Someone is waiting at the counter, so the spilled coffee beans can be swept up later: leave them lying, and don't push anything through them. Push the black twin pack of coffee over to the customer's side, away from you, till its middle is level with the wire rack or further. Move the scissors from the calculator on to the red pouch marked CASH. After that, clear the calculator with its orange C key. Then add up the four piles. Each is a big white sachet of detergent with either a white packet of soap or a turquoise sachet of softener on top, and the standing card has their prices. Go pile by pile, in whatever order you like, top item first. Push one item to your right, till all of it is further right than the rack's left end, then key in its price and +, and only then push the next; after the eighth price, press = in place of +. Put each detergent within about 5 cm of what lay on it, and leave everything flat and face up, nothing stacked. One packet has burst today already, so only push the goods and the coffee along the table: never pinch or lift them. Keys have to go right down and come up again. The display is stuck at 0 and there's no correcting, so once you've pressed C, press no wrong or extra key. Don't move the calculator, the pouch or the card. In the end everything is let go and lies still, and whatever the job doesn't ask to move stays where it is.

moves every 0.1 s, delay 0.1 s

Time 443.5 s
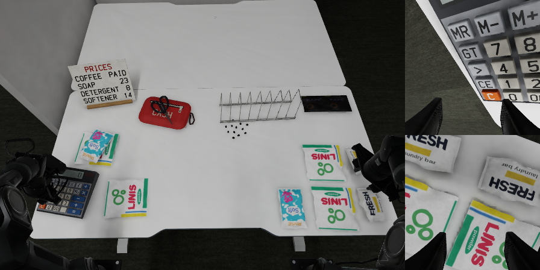C561 R619683312521598507533500406051 L366703307458591492581533451052

L499519500
L501522499
L503520497
L505518497
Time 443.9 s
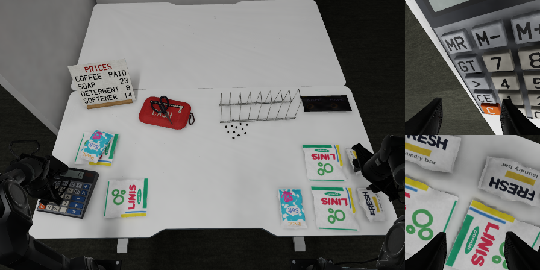C561 R619683312521598507533500406051 L365707307458590492581534452052

L505511497
L506508497
L506495497
L505481497
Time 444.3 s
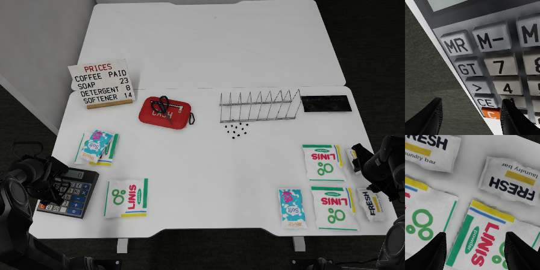C561 R619683312521598507533500406051 L364708307456590492581535452052

L507481508
L507482520
L506494516
L507505508
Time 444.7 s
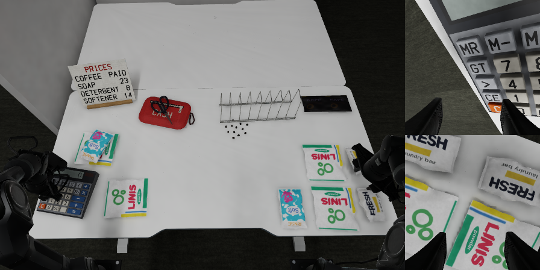C561 R619683312521598507533500406051 L365704311457590493580534452052

L506515499
L504519498
L505518499
L506517500
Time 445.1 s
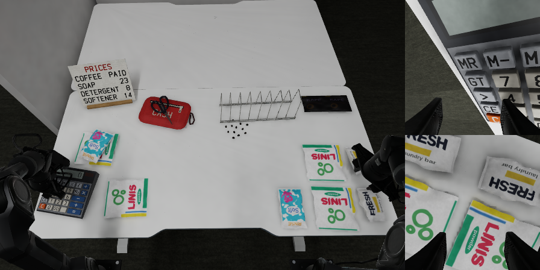C561 R619683312521598507533500406051 L365707312458590491581533453052

L507511499
L506508499
L506494499
L505480498
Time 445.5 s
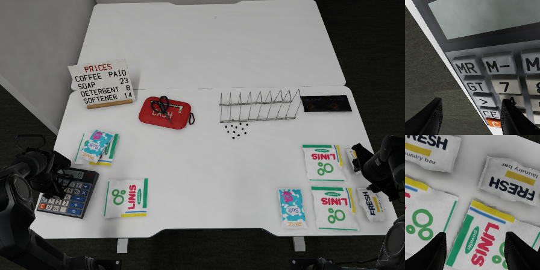C561 R619683312521598507533500406051 L365708312457590491581535452052

L515482494
L524486491
L532494487
L537499483
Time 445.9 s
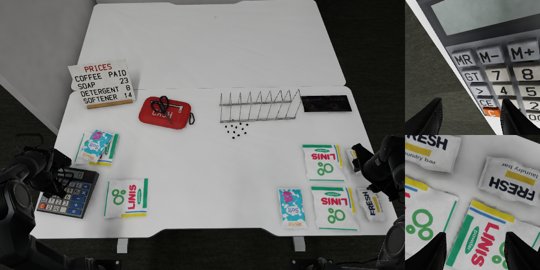C561 R619683312521598507533500406051 L369704312458590493580534451052

L537500482
L535499482
L534499483
L533499483
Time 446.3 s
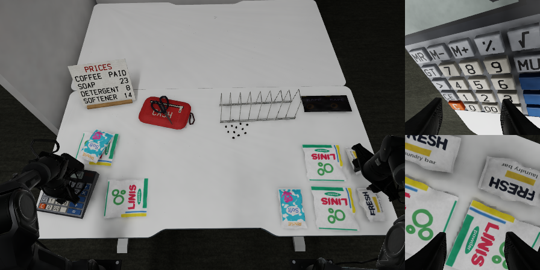C561 R619683312521598507533500406051 L380704307459591493581533451052

L523503486
L512507490
L505511494
L503516497
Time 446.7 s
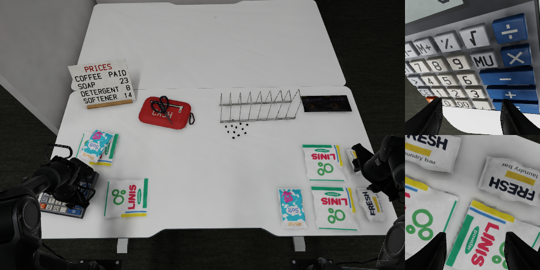C561 R619683312521598507533500406051 L387705304458590492581533452052

L503518497
L505517497
L505511497
L506508497
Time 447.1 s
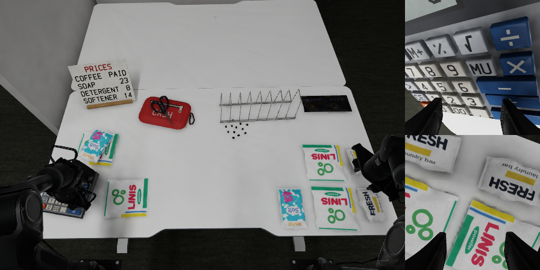C561 R619683312521598507533500406051 L386708304456590492581535453052

L505494496
L504480496
L503475497
L502474497
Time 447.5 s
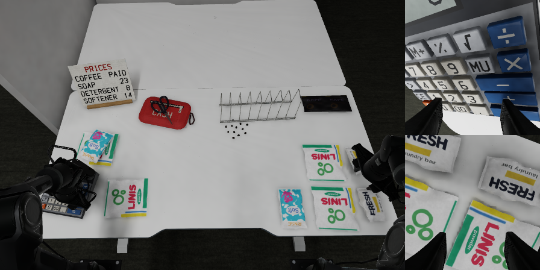C561 R619683312521598507533500406051 L387706304457590493580534451052

L508482497497506498500
L514489498495512497500
L519493500494518496500
L521495501494520495500
